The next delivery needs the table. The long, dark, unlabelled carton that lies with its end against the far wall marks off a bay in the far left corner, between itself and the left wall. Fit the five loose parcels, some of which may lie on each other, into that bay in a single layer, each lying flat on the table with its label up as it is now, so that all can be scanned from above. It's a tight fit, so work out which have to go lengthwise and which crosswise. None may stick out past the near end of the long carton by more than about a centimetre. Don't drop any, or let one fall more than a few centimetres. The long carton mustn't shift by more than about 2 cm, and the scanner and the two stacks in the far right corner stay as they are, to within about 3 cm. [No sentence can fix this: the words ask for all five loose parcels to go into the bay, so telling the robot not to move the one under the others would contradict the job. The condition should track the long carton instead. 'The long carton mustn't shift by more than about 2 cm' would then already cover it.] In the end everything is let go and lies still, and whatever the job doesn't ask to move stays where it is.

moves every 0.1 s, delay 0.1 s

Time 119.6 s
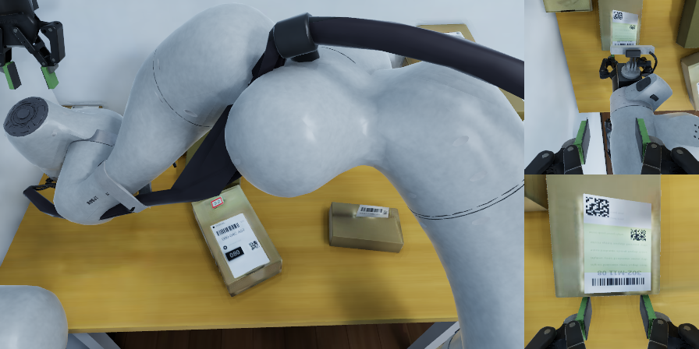C549 R410672377496595530600503501058e511557319 L403592375499598482600501502056e418510270

R489509529496499504500 L503458494
R489509535497498504500 L503463496
R489510538497498504500 L503469497
R489510530497498504500 L503476499
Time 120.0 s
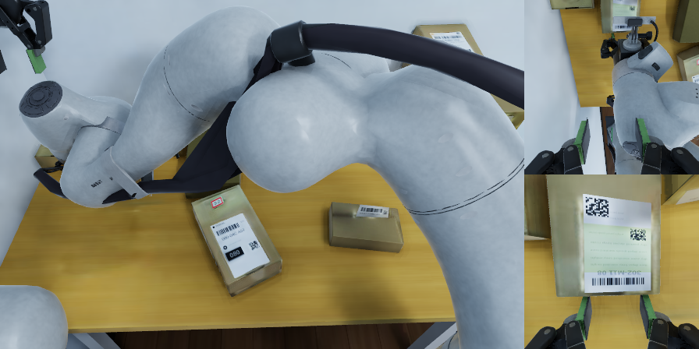C549 R410671387494595529600506502058e512561322 L403584373499599483600501502056e418510267

R489510534497499504500 L503482500
R488509535496499504500 L503485501
R488509530496499504500 L503487501
R489509529496499504500 L504487502
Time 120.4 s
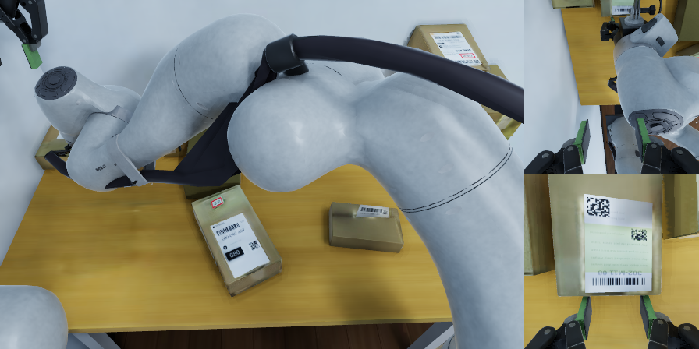C549 R410671397492595529600508502058e512565325 L402583373499599483600501502056e418510266

R490509525497499503500 L504487502
R490509521496498503500 L504487502
R491509517496498503500 L504487502
R491508510496498502500 L504487502
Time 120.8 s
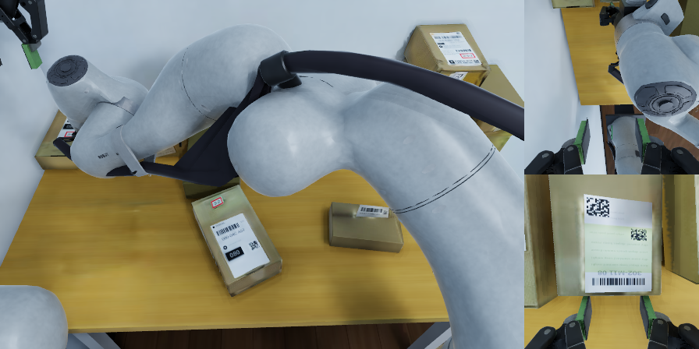C549 R409671406490595530599510502058e512572328 L402583373499599483600501502056e418510266

R492508508496499502500 L504488502
R492508505496499502500 L504492502
R492508505496499502500 L504496502
R492508506496498502500 L504500501
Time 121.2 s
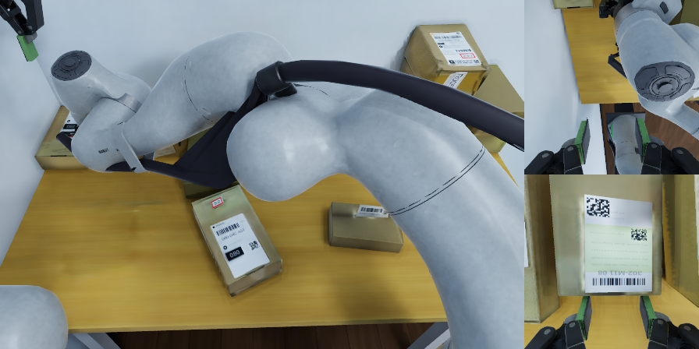C549 R409671410489595530599511501058e512575328 L403579373500599483600500502056e418510266

R492508505496498502500 L503502501
R492509505495498502500 L502503501
R493509504495498503500 L502503501
R493509502496498503500 L502503501
